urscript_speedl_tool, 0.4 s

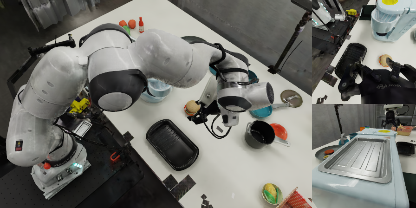R 160 817 459, -57 78 25, 46 6 88, 88. Camera 971, 0 86 52, 100 0 0

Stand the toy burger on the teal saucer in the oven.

speedl(in_tool([-0.113, 0.082, 0.078, -0.66, 0.65, 0.38]), a=5)
rq_move(0)
